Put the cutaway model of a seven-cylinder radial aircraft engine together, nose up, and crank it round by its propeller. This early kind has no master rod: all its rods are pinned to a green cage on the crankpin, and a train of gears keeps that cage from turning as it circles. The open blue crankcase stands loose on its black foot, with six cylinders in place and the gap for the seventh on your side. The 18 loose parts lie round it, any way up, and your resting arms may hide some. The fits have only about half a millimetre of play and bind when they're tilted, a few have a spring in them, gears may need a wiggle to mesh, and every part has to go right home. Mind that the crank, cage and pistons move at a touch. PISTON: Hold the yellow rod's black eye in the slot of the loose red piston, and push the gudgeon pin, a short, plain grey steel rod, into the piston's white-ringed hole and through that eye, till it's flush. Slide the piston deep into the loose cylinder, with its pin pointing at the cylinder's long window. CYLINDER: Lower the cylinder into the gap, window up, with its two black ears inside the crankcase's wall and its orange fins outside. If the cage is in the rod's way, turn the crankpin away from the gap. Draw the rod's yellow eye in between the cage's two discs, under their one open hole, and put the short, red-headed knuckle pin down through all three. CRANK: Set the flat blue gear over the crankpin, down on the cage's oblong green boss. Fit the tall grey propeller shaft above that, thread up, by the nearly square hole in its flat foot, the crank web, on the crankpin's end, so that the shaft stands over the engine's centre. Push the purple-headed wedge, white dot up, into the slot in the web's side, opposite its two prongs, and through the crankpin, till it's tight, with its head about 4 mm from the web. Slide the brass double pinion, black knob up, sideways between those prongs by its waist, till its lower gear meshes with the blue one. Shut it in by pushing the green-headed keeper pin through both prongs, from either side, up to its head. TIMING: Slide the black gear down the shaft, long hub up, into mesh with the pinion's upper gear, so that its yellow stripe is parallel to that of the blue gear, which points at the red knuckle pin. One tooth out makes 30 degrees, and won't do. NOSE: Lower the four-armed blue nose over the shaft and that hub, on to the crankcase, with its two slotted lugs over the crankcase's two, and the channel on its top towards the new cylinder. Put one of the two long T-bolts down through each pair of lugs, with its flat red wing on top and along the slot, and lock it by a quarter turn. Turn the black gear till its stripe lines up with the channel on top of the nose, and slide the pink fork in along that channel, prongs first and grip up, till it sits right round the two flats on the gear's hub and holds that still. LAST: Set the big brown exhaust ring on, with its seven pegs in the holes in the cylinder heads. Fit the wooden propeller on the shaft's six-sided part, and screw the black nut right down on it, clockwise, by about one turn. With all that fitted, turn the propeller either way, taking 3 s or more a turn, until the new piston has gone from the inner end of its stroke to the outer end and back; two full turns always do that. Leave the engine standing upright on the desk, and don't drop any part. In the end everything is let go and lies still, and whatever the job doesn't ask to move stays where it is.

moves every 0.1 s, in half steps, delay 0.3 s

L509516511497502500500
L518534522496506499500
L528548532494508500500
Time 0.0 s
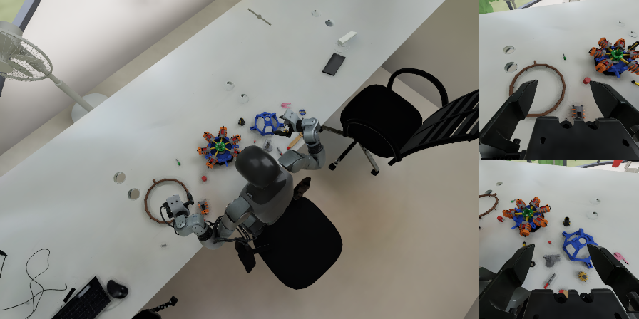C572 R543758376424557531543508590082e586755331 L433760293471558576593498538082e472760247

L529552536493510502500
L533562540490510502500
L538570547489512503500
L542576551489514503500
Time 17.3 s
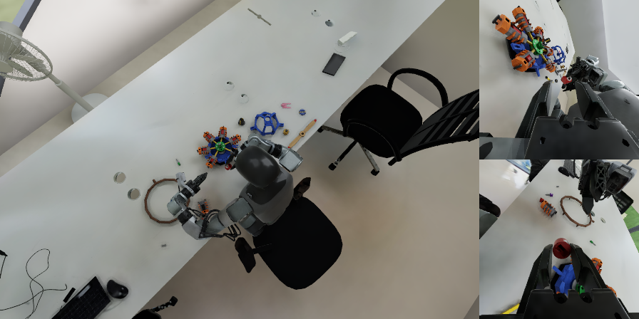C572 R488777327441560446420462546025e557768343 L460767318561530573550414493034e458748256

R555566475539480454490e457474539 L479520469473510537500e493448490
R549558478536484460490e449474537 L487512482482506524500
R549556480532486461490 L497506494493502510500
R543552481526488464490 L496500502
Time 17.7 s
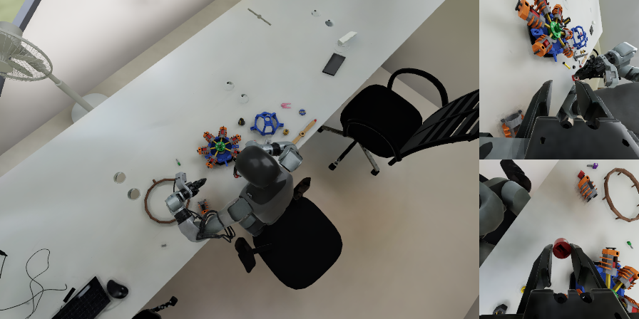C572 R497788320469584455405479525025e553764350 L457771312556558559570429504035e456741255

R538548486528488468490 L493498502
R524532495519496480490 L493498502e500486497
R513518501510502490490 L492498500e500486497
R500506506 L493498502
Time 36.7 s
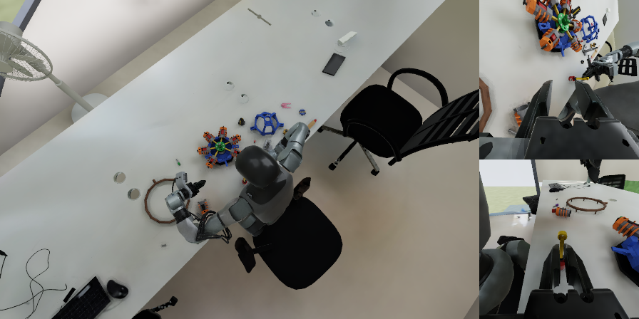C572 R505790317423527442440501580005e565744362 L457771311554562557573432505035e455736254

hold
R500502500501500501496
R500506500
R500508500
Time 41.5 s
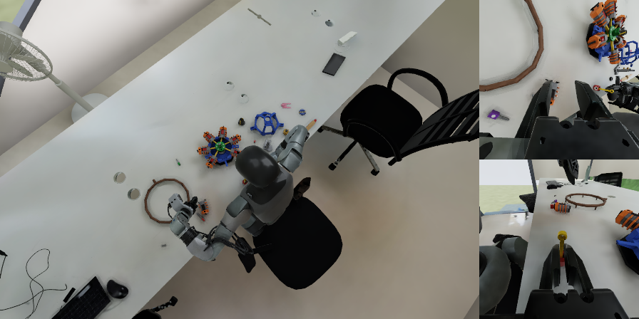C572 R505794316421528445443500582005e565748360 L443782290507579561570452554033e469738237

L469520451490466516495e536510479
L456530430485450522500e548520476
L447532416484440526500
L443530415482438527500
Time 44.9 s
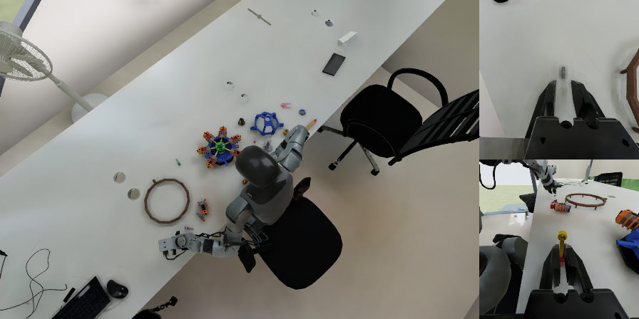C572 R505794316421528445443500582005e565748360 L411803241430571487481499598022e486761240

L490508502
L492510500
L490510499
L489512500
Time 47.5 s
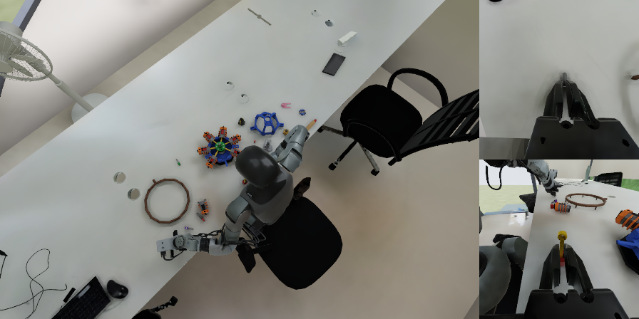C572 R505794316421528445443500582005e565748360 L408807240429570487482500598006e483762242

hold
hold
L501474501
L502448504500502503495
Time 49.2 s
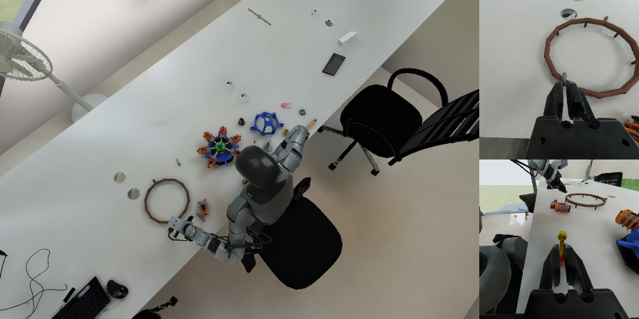C572 R505794316421528445443500582005e565748360 L423796273433562541553501585006e492755233

L576492583500566508495
L581494580500566506495
L585494576500564506495
L589498569500564503495
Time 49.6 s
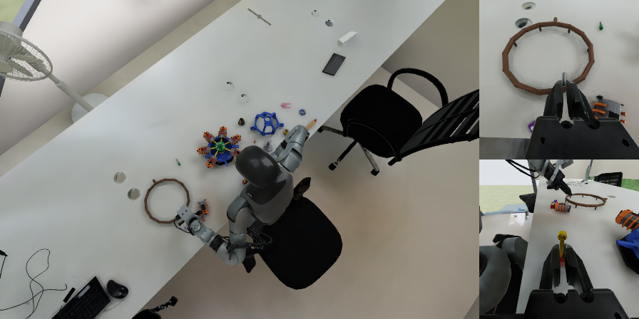C572 R505794316421528445443500582005e565748360 L434795286450560562580504560006e492753232

L591498564500564503495
L595500557500564503495
L596498556500564503495e479502508
L603500551499568501495
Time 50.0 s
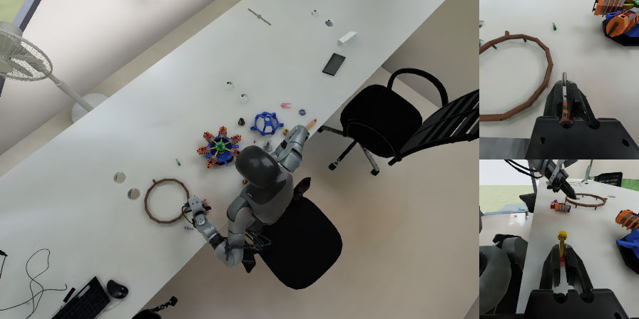C572 R505794316421528445443500582005e565748360 L448795298476561576596506526006e489751232

L607502547496572502495
L614508537492574500495
L617508531493574499495
L615514521491572497495
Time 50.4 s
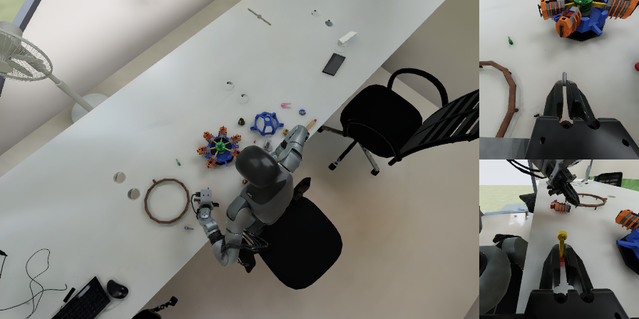C572 R505794316421528445443500582005e565748360 L464795306506563578599507487006e484750233

L614516514489572497495
L602520506487564496495
L590522498487556496495
L582524492487550496495
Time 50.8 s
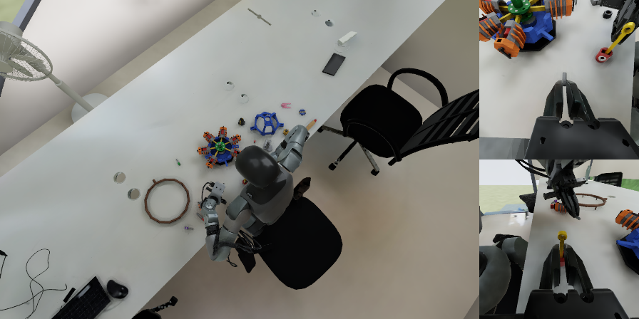C572 R505794316421528445443500582005e565748360 L482797312537567565584506446006e475752238

L576522495490548496495
L552514495494532497495
L528508494496516499495
L513502495
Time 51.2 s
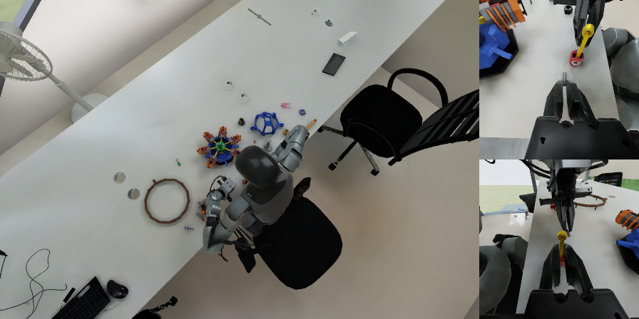C572 R505794316421528445443500582005e565748360 L495800312555570546563501423006e470755245

L508498500
L507496504
L507494504
L506496503
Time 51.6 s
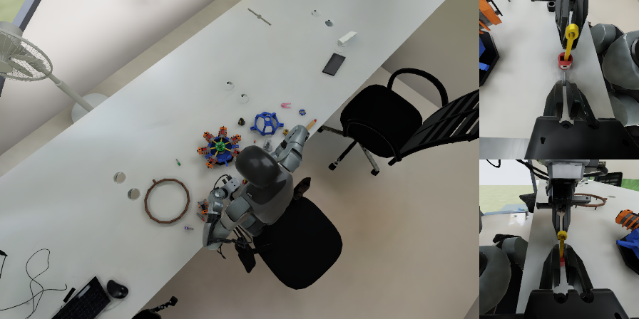C572 R505794316421528445443500582005e565748360 L498802311557571540559498419006e469757247

L504498501
L503498503
hold
hold
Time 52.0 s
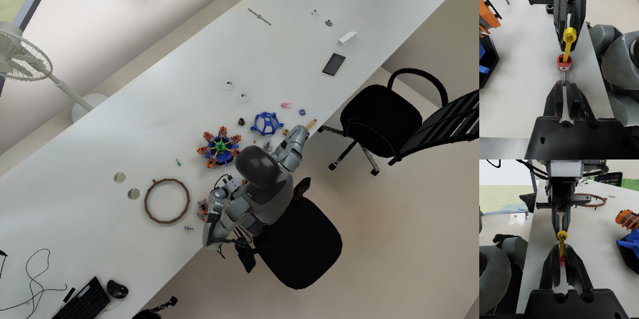C572 R505794316421528445443500582005e565748360 L498801311558571540558499418006e469757248

hold
hold
L501504501503498494495
L501508501507496490495
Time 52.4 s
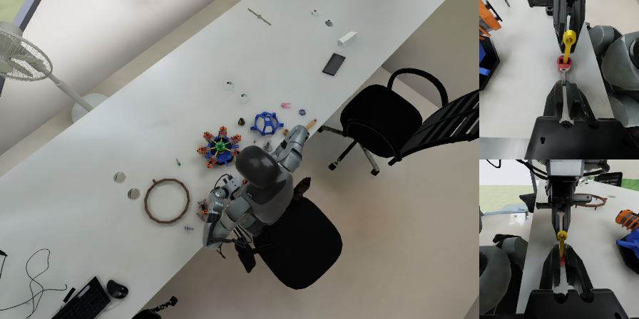C572 R505794316421528445443500582005e565748360 L498801311558571541558499418006e470757247

L501512501510494487495
L499510501510492487495
L500508503511492486495
L500510503511492486495
L500506503507494490495
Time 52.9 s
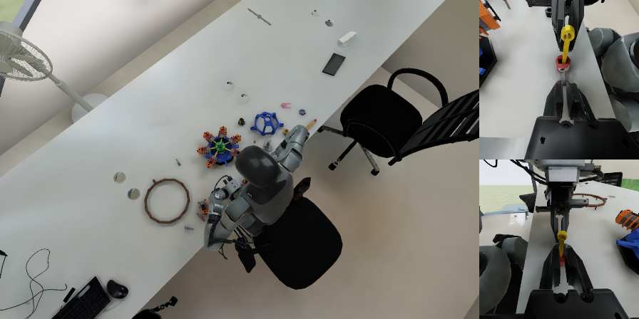C572 R505794316421528445443500582005e565748360 L499803311561565544559500419006e471758246

L499504501503496494495
hold
hold
hold
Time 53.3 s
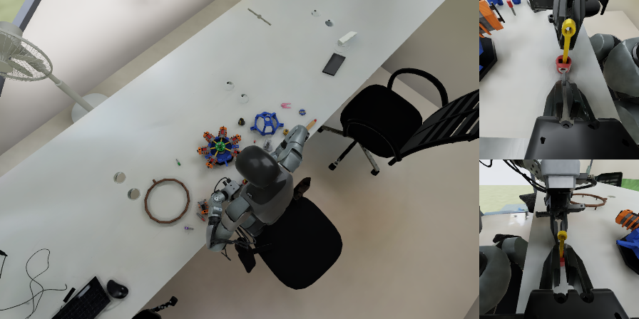C572 R505794316421528445443500582005e565748360 L500804311564560549561500420006e473759245

hold
L499498501
L497498503
hold
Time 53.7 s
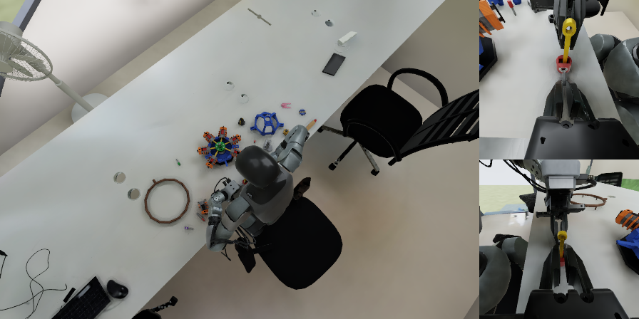C572 R505794316421528445443500582005e565748360 L500804311564559549561500421006e473759245

hold
hold
hold
L503498503
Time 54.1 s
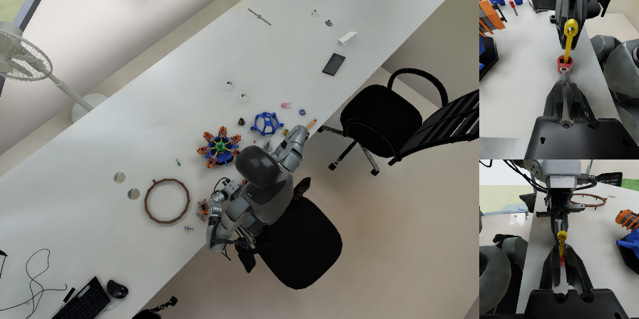C572 R505794316421528445443500582005e565748360 L499804312564559549562499421006e473759245

L504500504
L507498504
L510498504
L510500504
L510500504503502500495
L510500504
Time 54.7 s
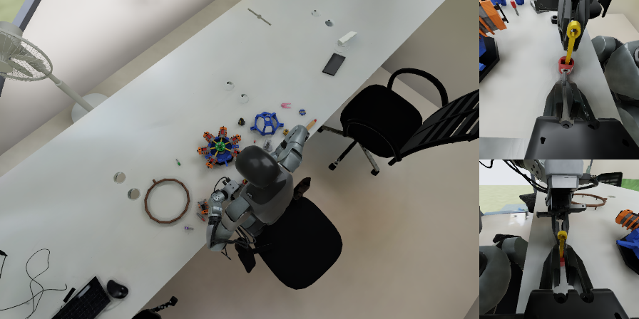C572 R505794316421528445443500582005e565748360 L500804312564559550562499422006e473759246

L511500505
L514500505
L513498507
L510498504
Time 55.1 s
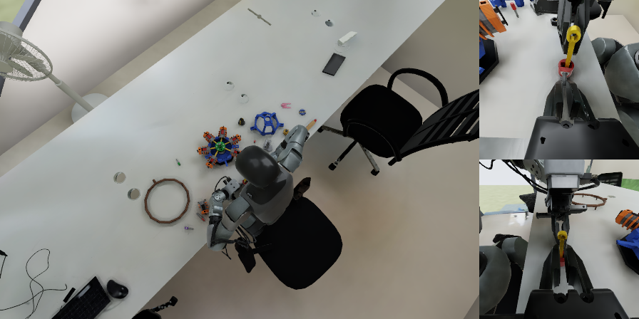C572 R505794316421528445443500582005e565748360 L501804313564559550562499422006e474760246

L506498503
L506498503
L506498503
L507498501
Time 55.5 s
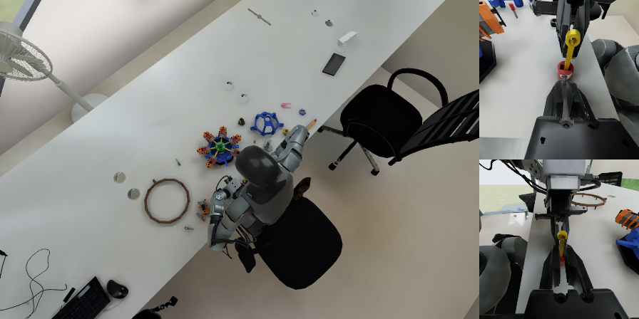C572 R505795316421529446443500582005e565748360 L502804314564559550563498422006e474761247

L506498500
L506498500
L504498501
hold
L500500500
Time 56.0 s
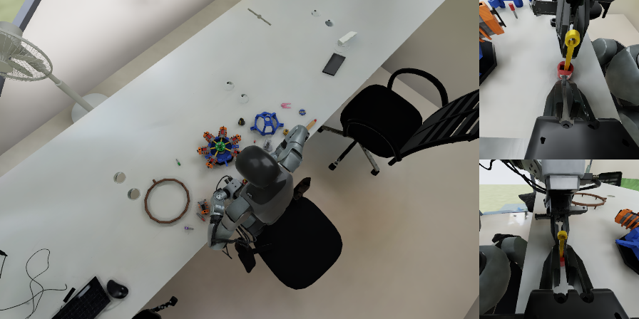C572 R505795317421529446443500582005e565748360 L502804314563559550562500422006e474761247

hold
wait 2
L499500499500500500514
L499500499500500500505
L497502497499498501506
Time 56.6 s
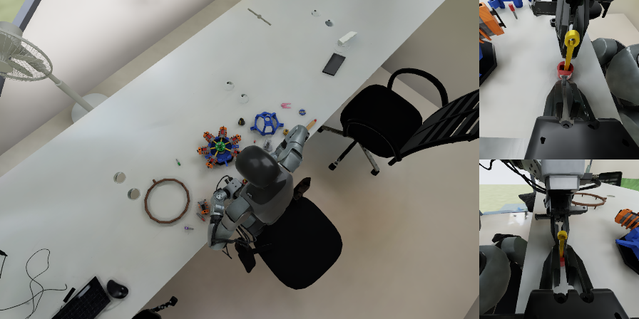C572 R505795317421529446443500582005e565748360 L502804314564559550562500421006e474761247

L496504496
R500502503 L496502496
L496502499
L496502499
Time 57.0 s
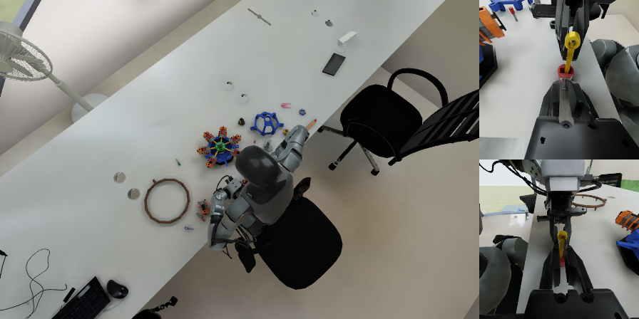C572 R505794316421528445443500582005e565748360 L503804314564558550562500421013e474761247

L496502499
L491494495
L487486490
L490486493
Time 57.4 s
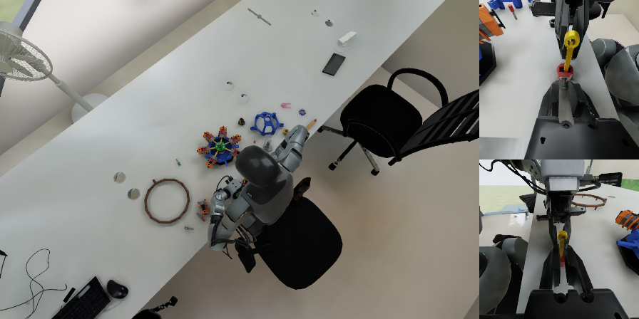C572 R505794316421528445443500582005e565748360 L502804314564559550562500422014e474760246

L496490499
L501494501
L503496500
hold
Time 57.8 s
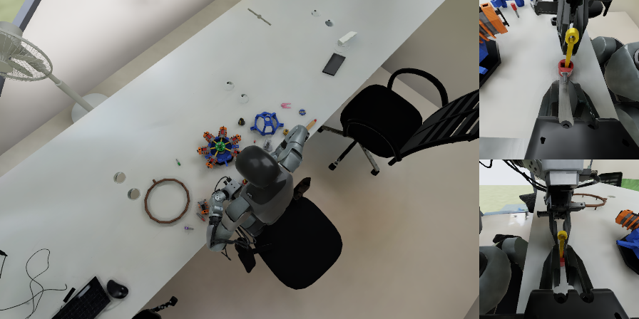C572 R505794316421528445443500582005e565748360 L500803313562560550563501422014e473759245

hold
hold
L496498496500502497496
L490496490
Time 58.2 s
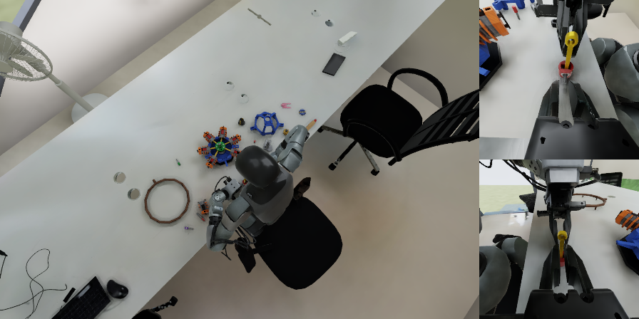C572 R505794316421528445443500582005e565748360 L500802313563559551562501422014e473759245

L486498489500500500488
L486502489499498501490
L488504492
L496506499
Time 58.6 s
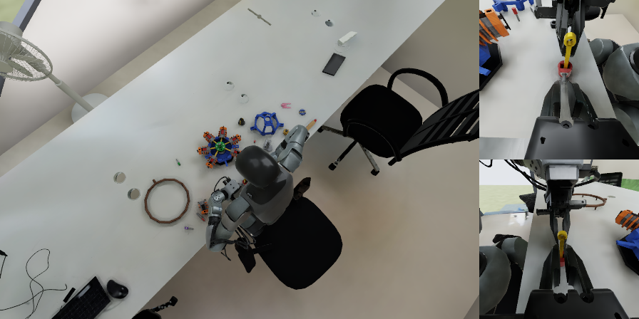C572 R505794316421528445443500582005e565748360 L499801312564559550562500421002e473758245

L502508504
L507510507
L507512507
L504510504
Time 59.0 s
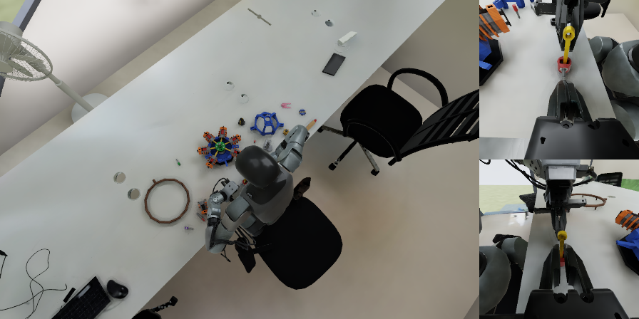C572 R505794316421528445443500582005e565748360 L498802311563559550562500422000e473757244

L500508503
L499506501
L500504503
L500504503
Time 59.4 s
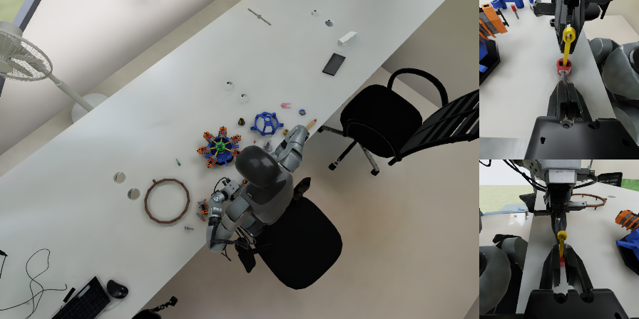C572 R505794316421528445443500582005e565748360 L500803312564558550562499421000e473758245

L500504503
hold
L503502503
L507500507
L509500505
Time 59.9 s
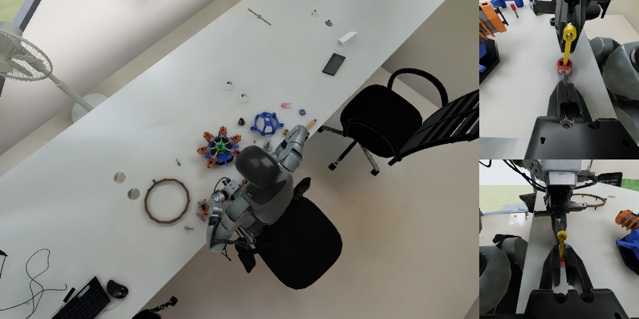C572 R505794316421528445443500582005e565748360 L500803312564559550562499422000e473759245

L510498507
L511498505
L511498505
L513498507
